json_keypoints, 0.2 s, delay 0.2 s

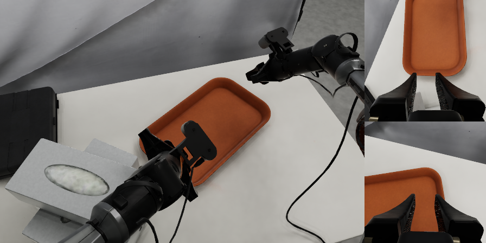R 534 -340 152, 59 38 -71, 37 -91 -18, 29. L 335 -50 172, 61 -24 -76, -77 -40 -49, 29. Camera 29 18 733, 56 -17 -81, -28 -96 0
{"right": {"points": [462.8, -386.4, 236.8, 524.7, -318.3, 156.1, 543.0, -362.6, 147.4]}, "left": {"points": [261.4, -21.6, 262.6, 315.8, -60.1, 159.9, 353.3, -40.6, 183.9]}}

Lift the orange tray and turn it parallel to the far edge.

{"right": {"points": [492.7, -407.5, 191.4, 549.6, -333.4, 112.4, 570.1, -375.4, 102.2]}, "left": {"points": [249.7, -67.5, 215.5, 300.2, -94.9, 107.4, 339.1, -81.7, 133.1]}}
